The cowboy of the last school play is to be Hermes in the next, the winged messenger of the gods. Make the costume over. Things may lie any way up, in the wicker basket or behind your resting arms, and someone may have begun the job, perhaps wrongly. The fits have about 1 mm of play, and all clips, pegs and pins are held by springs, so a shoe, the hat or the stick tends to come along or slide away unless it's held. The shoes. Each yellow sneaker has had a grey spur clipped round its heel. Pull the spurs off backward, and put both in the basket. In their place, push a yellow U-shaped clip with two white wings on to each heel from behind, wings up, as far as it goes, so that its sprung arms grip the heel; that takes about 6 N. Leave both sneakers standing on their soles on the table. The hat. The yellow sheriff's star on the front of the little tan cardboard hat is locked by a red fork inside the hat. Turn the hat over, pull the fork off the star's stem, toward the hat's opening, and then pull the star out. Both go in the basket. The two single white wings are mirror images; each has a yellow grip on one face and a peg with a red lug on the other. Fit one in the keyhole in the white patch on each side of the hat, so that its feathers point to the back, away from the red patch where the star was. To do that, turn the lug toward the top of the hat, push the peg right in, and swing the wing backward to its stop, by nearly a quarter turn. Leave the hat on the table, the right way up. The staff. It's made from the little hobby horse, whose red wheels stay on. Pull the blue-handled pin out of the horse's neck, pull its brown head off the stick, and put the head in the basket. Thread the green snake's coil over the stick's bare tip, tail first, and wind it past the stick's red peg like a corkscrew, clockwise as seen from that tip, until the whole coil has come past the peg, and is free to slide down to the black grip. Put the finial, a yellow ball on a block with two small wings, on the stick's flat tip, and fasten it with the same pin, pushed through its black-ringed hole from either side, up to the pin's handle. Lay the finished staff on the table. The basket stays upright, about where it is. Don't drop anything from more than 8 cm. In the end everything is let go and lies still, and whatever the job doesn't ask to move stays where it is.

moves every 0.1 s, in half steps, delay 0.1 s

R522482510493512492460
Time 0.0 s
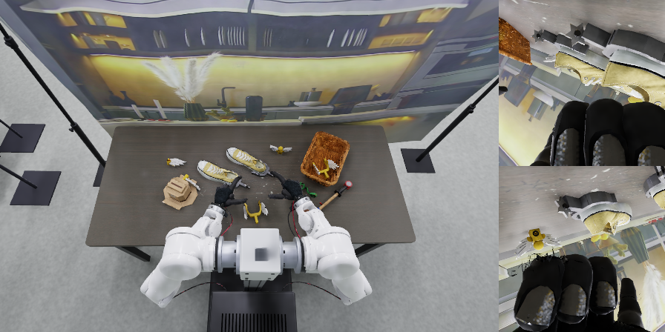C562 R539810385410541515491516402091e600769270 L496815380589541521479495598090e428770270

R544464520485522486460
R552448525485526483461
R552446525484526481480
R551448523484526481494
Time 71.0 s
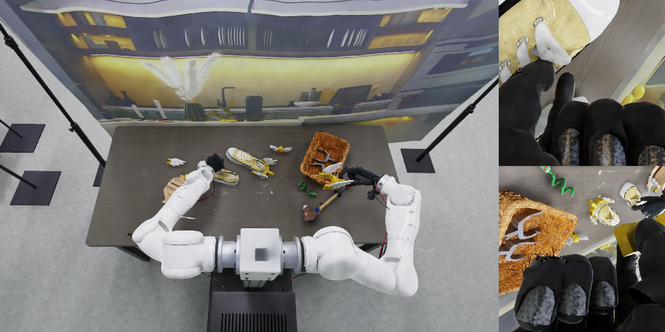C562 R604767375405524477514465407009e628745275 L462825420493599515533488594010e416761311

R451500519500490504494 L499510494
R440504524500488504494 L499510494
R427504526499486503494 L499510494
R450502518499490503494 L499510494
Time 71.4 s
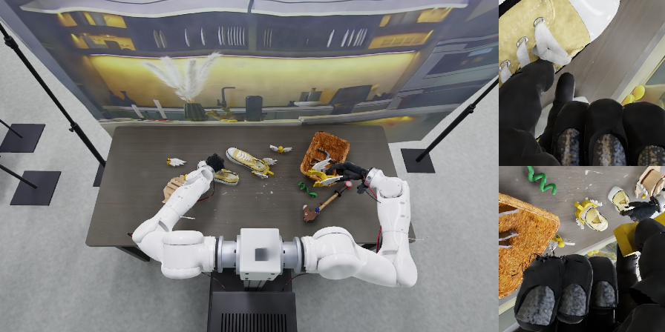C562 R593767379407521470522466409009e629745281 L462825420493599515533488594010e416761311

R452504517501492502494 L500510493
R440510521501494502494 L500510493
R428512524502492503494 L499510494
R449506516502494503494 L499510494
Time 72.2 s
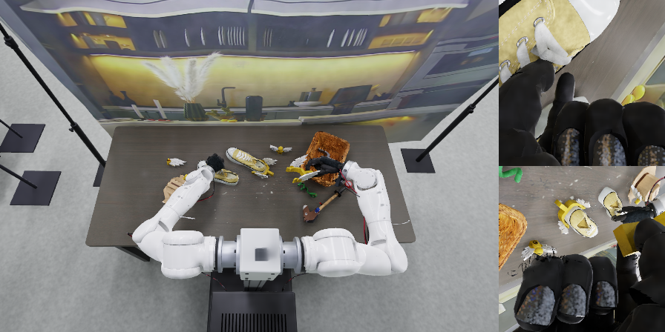C562 R572772387410522463529467410009e626750291 L462825420493599515533488594010e416761311

R451514511503502501494 L499510494
R443524513503506498494 L499510494
R429530509504504500494 L500510493
R450518506 L499510494
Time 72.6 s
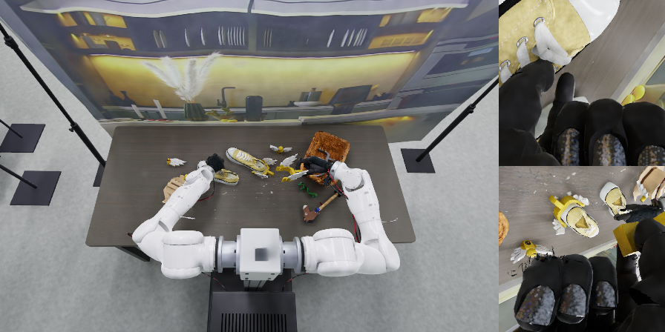C562 R561777390409524466526469409009e622755293 L462825420493599515533488594010e416761311

R452522505505506497494 L499510494
R447532508508512493494 L499510494
R433540500507512496494 L500510493
R455526499503508498494 L499510494
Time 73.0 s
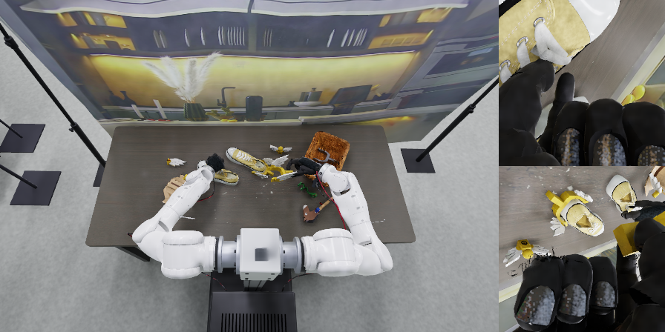C562 R551783392408530473518472406009e618759292 L462825420493599515533488594010e416761311

R456530496503512498494 L499510494
R452542501508518493494 L499510494
R438550490508518493494 L499510494
R442550492508520493495 L499510494
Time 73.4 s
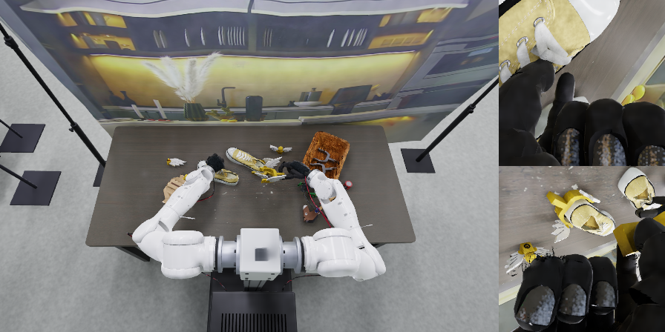C562 R543791393408535486506476403009e612764288 L462825420493599515533488594010e416761311

R443552490508522493495 L500510493
R450544490506520494495 L499510494
R449546488508520493495 L499510494
R449550493509524492495 L499510494
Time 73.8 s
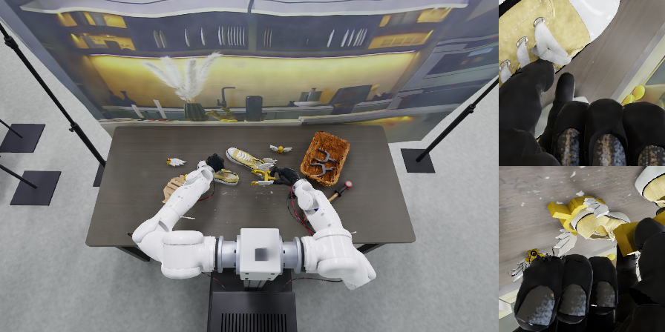C562 R534801393409542503489483402009e604769283 L462825420493599515533488594010e416761311

R451548487507520496495 L499510494
R452548489506520494495 L499510494
R452554493507524491495 L499510494
R452548489506518494495 L499510494
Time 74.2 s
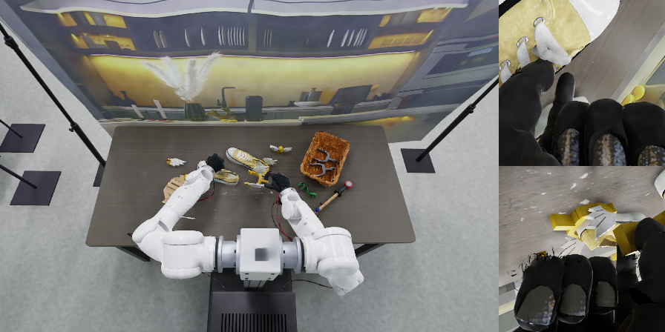C562 R526811393415547522471491405009e594774279 L462825420493599515533488594010e416761311

R454550490506518494495 L499510494
R460548496506518494495 L499510494
R458546492502514496495 L499510494
R474534495502512496495 L499510494
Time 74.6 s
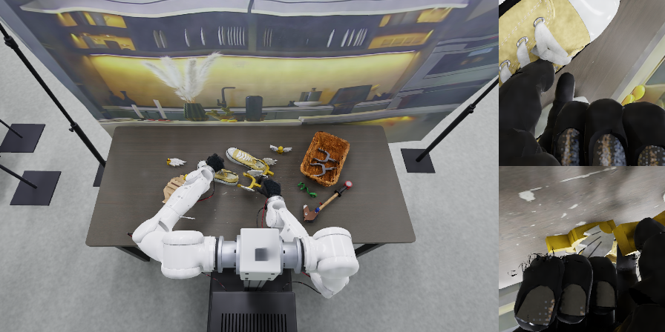C562 R518820392421550535458498409009e582777277 L462825420493599515533488594010e416761311

R481526499502506499495 L500510493
R485524502 L500510493
R489520504 L499510494
R490516503500502500495 L499510494
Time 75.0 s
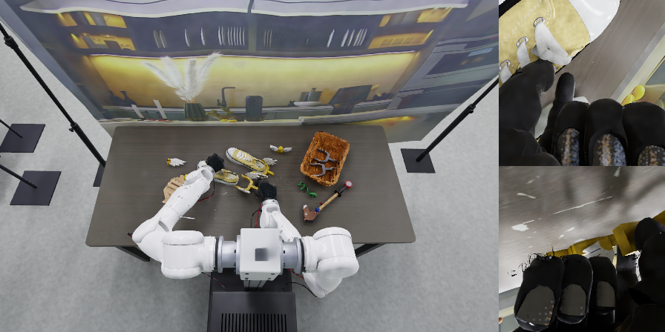C562 R515826392423551538455499411009e576778278 L462825420493599515533488594010e416761311

R490512503 L499510494
R489512502 L499510494
R492512502 L499510494
R492512502 L499510494
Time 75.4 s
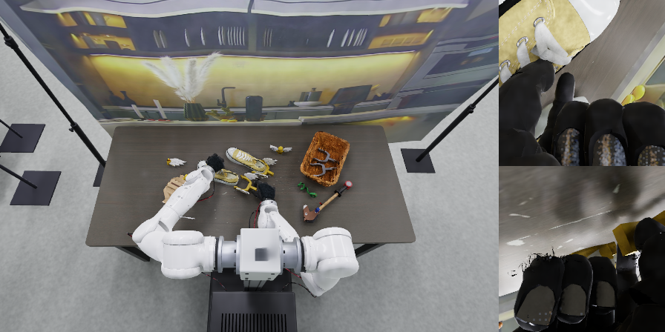C562 R513829392424551539454499411009e574778279 L462825420493599515533488594010e416761311

R494506501 L499510494
R496500500 L499510494
R496498500 L499510494
R496496500 L499510494
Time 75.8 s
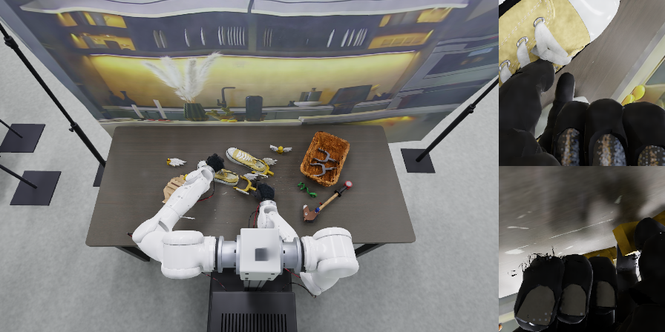C562 R513831392424551539454499411009e573778280 L462825420493599515533488594010e416761311

L499510494
L499510494
L499510494
L499510494
L499510494
L499510494
L499510494
R495502503 L499510494
R489504504 L499510494
R490506503501502502495 L499510494
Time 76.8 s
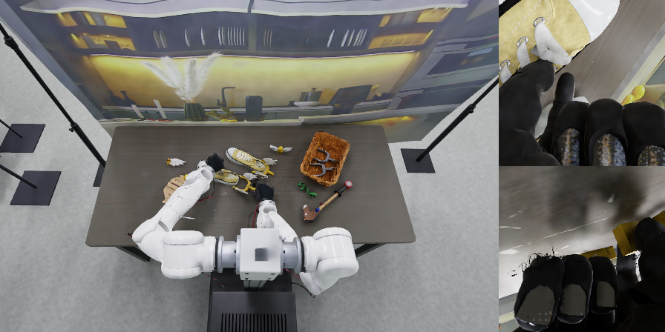C562 R512830393423551539454499411009e572778280 L462825420493599515533488594010e416761311

R491506505 L499510494
R490508506 L499510494
R491504505 L499510494
R491504505 L499510494
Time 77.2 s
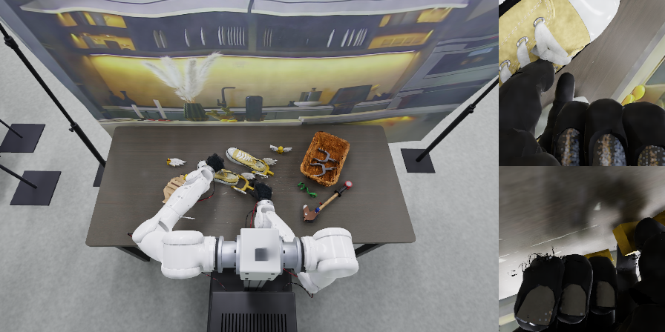C562 R509831394423550540453499412009e570779282 L462825420493599515533488594010e416761311

R490502506 L499510494
R490500506 L499510494
R488500507 L499510494
R488502507 L499510494
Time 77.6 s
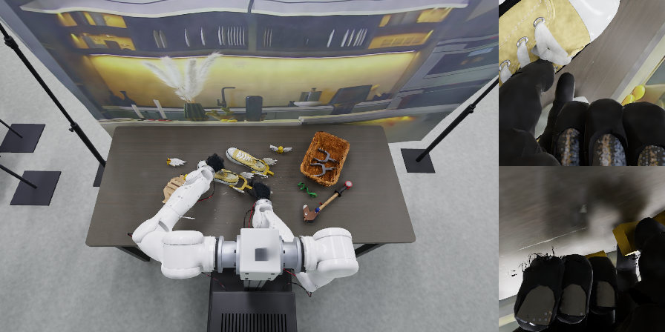C562 R507831395423550540453499412009e568779283 L462825420493599515533488594010e416761311

R487500505 L499510494
R487500505 L499510494
R485500506 L499510494
R485500506 L499510494
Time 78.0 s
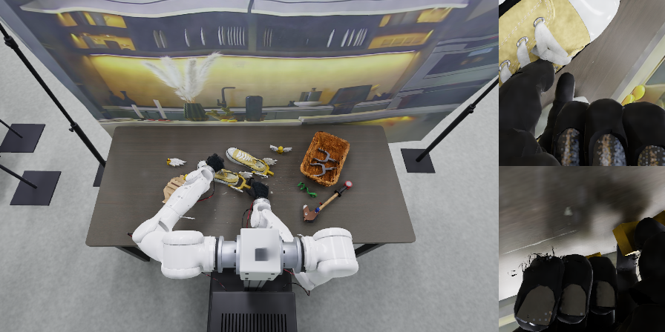C562 R505832396423550540453499412009e567779284 L462825420493599515533488594010e416761311

R485500506 L499510494
R485500506 L499510494
R485498506 L499510494
R485498506 L499510494
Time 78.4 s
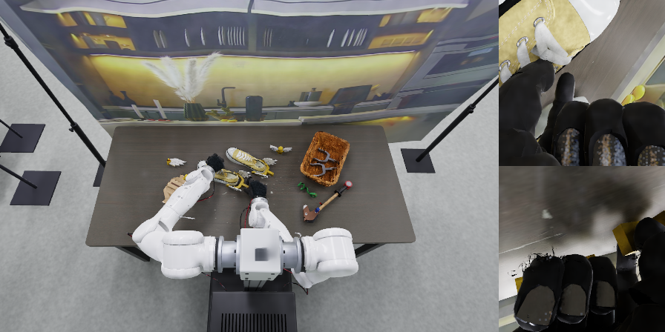C562 R503832397423550540453499412009e565779286 L462825420493599515533488594010e416761311

R483498507 L499510494
R486498508 L499510494
R486498508 L499510494
R486500508 L499510494
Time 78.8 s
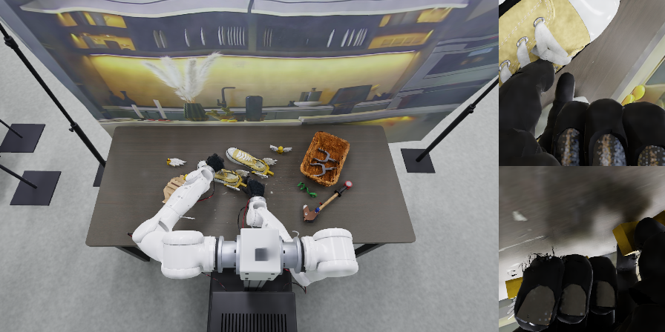C562 R500832398423550540453499412009e563779288 L462825420493599515533488594010e416761311

R485500506 L499510494
R500500500 L500510493
R500500500500500500495 L500510493
L500510493
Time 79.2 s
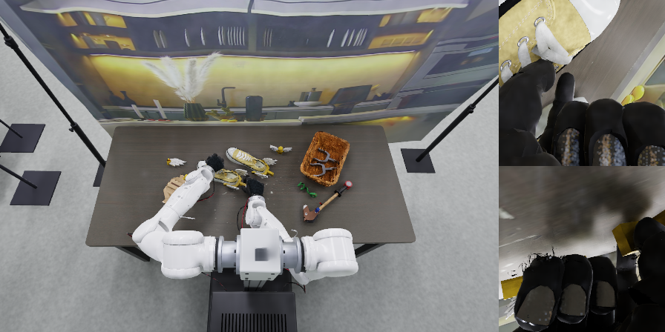C562 R500832399424550541453499412008e562779289 L462824420493599515532488594009e416761311

L500510493
L500510493
L500510493
R500500500500500500520 L500510493
R500500500500500500520 L500510493
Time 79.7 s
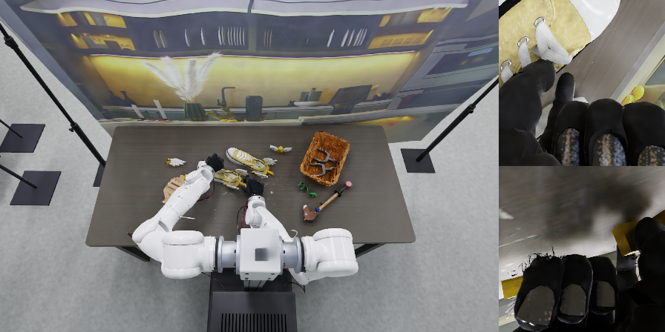C562 R500832399424550541452499412009e562779289 L462824420493599515532488594009e416761311

R500500500500500500514 L500510493
L500510493
L502510492
L500510493
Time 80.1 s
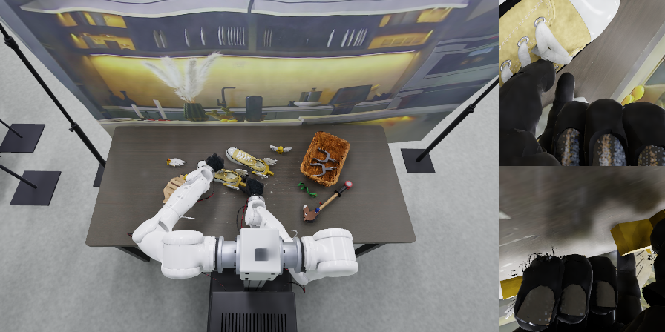C562 R500832399424550541452499412023e562779289 L462824420493599515532488594009e416761311

L500510493
R504508495 L500510493
R507514491 L500510493
R528498481 L500510493
R548478472 L500510493
R536480481 L500510493
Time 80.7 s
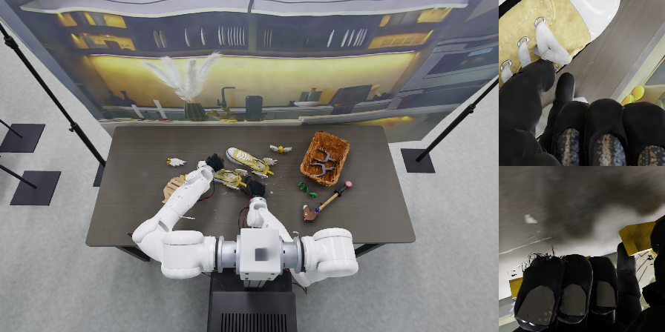C562 R503831397424550541453499412023e564779287 L462824420493599515532488594009e415761311

R512492493 L496480489
L488452484
L482432490499500498500
L465436488499502498540
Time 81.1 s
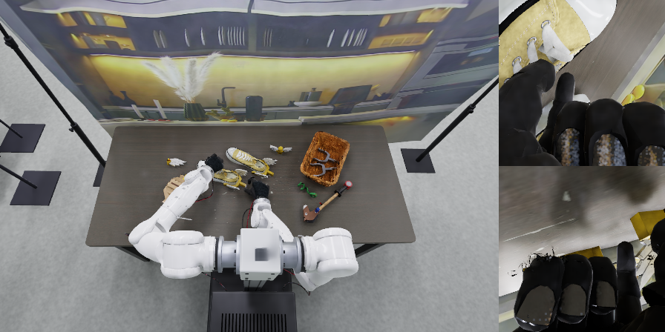C562 R506829396424550541452500412023e567779284 L461820417493599512533491594009e412758309

L451450476497504499540
L441456470497502499531
L467470483499502498514
L467474483499502498506
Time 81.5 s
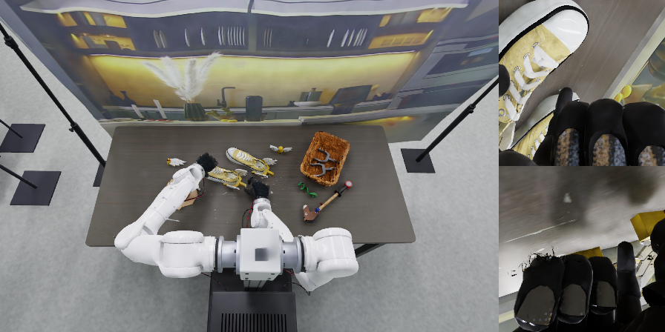C562 R506830395424550541452500412023e567779283 L453811413494599510534493594056e404752304

L456468472496504498500
L438460469
L462474483
L463482480499502498500
